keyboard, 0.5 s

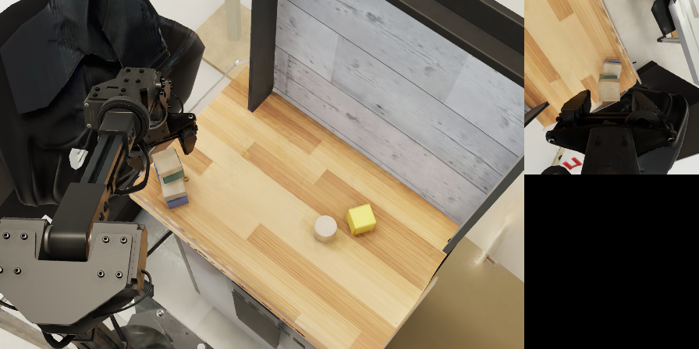R -125 765 352, 0 100 1, -92 0 -39, 52. Camera 882, 0 92 39, 100 0 0

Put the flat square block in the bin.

> d1 f24
